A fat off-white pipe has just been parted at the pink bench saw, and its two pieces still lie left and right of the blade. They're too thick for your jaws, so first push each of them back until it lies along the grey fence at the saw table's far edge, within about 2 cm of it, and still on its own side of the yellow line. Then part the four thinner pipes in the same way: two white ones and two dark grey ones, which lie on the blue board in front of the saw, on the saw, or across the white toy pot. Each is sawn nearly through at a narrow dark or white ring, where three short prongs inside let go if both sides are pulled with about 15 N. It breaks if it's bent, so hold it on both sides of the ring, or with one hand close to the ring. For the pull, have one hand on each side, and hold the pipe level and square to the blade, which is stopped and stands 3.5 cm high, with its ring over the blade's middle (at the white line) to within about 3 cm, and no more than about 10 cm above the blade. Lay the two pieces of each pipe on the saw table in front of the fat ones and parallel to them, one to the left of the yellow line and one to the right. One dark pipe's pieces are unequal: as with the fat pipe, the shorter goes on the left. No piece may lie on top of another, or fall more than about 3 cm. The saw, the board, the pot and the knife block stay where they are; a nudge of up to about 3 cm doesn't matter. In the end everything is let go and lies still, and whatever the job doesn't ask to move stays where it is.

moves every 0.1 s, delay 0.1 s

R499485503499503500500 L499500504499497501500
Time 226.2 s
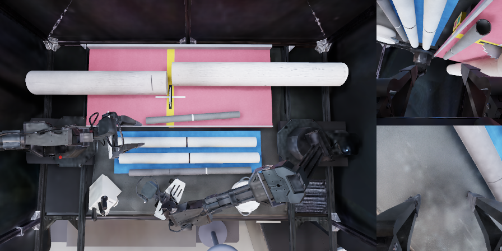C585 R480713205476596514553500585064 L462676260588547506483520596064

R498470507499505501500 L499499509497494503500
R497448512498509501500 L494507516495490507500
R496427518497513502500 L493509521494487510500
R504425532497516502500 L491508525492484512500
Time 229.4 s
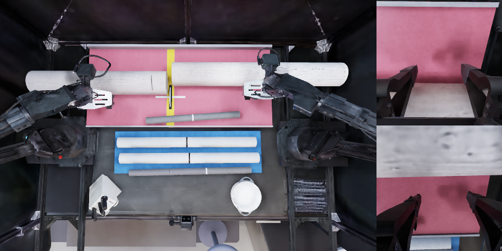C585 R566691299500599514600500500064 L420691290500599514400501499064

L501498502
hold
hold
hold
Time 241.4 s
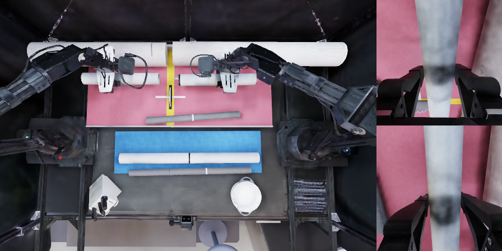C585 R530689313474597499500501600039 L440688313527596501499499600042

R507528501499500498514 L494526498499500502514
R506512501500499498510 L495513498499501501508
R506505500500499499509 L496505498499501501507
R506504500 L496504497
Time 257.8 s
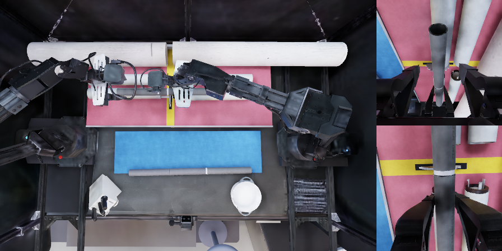C585 R493684299476597500500500600023 L448671299550586501499500600058

hold
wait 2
L499514498499499501500
L499528498
L497537496
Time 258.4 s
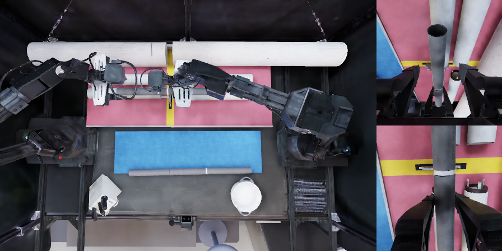C585 R493684299475597500500500600023 L448672299551586501499499600058

L497538496
L497526496498500501471
L496516496498500502471
L496508497498500502484
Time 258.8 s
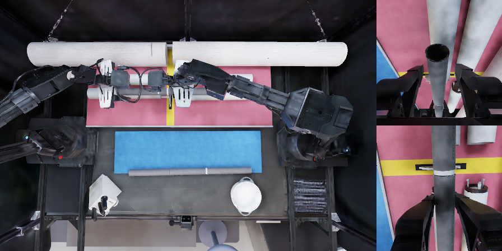C585 R493684299475597500500500600023 L448682299550586501499500600039

L496506497
L497505497
L496505498
L496505498
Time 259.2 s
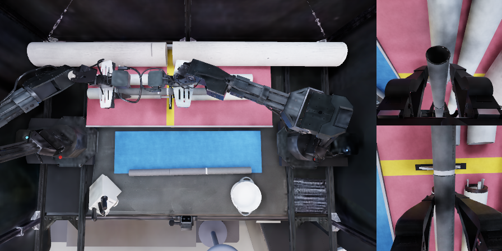C585 R493684299475597500500500600023 L448683299550587500499500600030

L499500499500499500470
L501495502501500499470
L501495502501500499475
L500496502501500499475
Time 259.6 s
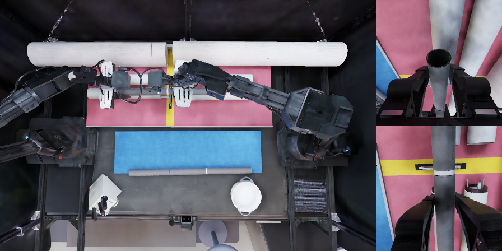C585 R493684299475597500500500600023 L448683298549587500499501600026

R506501502500501499490 L495498503501499500475
R511502504500502497490 L490500505501498502490
R517504504499502497490 L485500504
R521505504499502496490 L480501505501498502490
R525505505499502496490 L475502506501497502490
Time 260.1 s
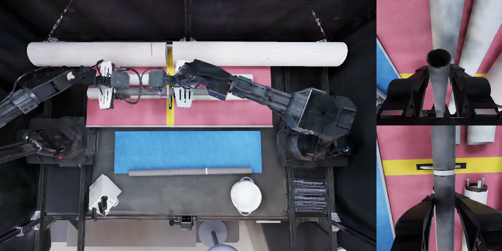C585 R494683298474597500500500600023 L447682298550587500500500600027

R527507508500502496490 L472503507500496502490
R521503502500500500490 L480498501500499499490
R517501496500498502490 L483496497500501498490
R512504482 L489499484
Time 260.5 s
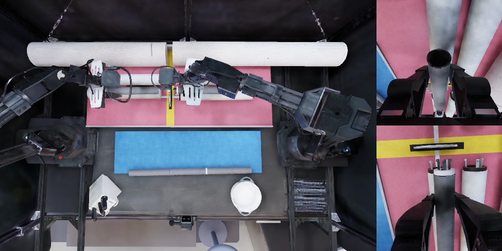C585 R502683300477597500502500600023 L439683299548588501498500600026

R509507471500498501490 L494502473500501498490
R505525463 L499519466
R503542459 L503534465
R503550473499499498490 L502540477499499500490
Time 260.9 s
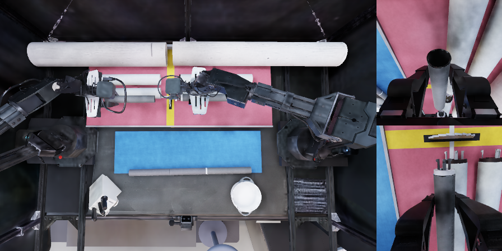C585 R505687292475597500500500600023 L437687290550587501500499600026

R503548488 L500539491
R502533500499501498514 L499524502499498500514
R500519503499500498512 L501508505499498500509
R501512502499500498509 L500501505500499500507
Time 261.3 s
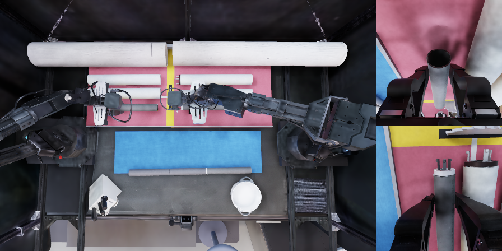C585 R505696287473596500500500600028 L437697287550587500500499600031

R501512501 L500499504
R501512502 L501499504
R501512501 L501498504
R501512501 L501499503
R501512501 L501498504
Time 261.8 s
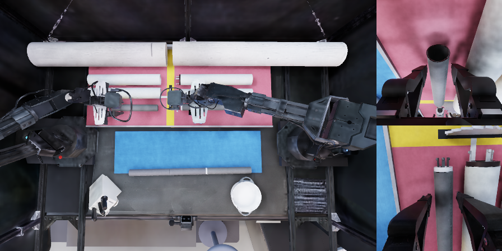C585 R505697287473596500500500600033 L437698287550587500500500600035

R500509501 L501498504
R500504501 L501499502
R500502500 L500500500
hold
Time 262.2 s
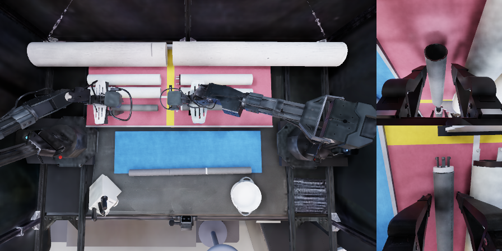C585 R505699288475597499500501600033 L437697288550587501499499600035

hold
hold
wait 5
R499485501 L501486502500499499500
R498471501501500501500 L502473503501500499500
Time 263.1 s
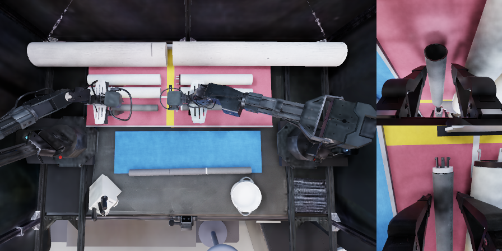C585 R505699288475597499500501600033 L438697288550587501499499600035

R498457496501500501511 L500457502501500499523
R498446490501500501511 L497450501501500500523
R503463463500499498507 L489456499501500502513
R507485438500499494500 L483466497501500504500
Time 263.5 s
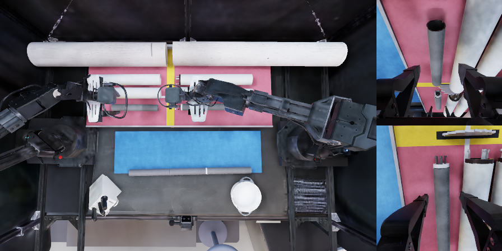C585 R506688287477597500501500600043 L438683288550586501499499600057

R507498421500497492500 L480473497501500506500
R509503418500496491500 L479475497501500506500
R508503422500498492500 L480475497500500506500
R506503425500498492500 L479476497500499506500
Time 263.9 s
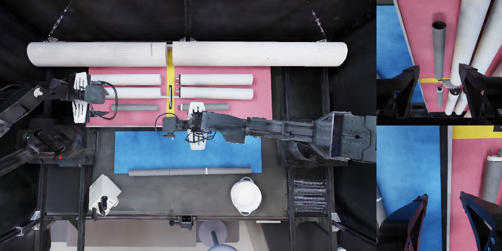C585 R507687262486599499500501600044 L431673286545589502500498600057

R507505425500498492500 L480476496500499506500
R506505424500498492500 L480476496500499505500
R506515430501498492500 L481478497500499505500
R506523436501498493500 L483480497500499505500
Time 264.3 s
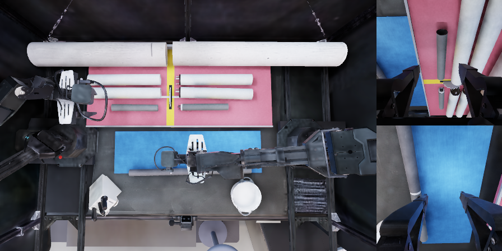C585 R509688237496600499499501600044 L424665285539592502500498600057

R506529460500499496500 L489488498500499504500
R505531480 L494497498499499503500
R503520495 L497500499
R504511497
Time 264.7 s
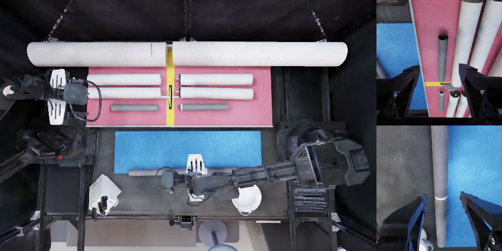C585 R510697224500600500497500600044 L420662284535594501499499600057

R504505498
R505505498
R504504497
R505504498
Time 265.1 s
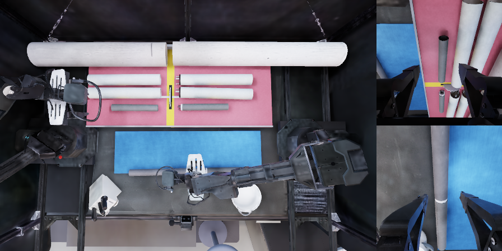C585 R510698224500600500498500600044 L420662284534594501499499600057

R504503498
R503502499
hold
hold
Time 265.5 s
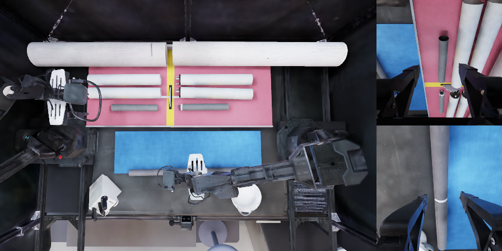C585 R511699224501600500498500600044 L420662284534594501499499600057

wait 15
R502516499500499499500
R503532499501499498500
R504544499
R503545499
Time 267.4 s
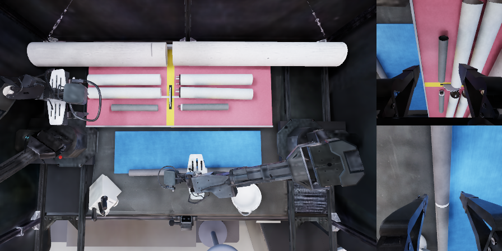C585 R512705223501600500498500600044 L420661284534594501499499600057

R502530500500500499485
R502516500500500499485
R501506501500500499491
R501505501
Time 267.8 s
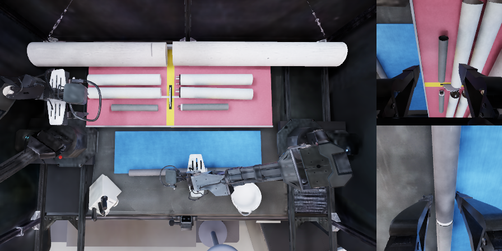C585 R512713223501600500497500600030 L420661284534594501499499600057

R502505501
R501504502
R501504501
R499500501500500500470
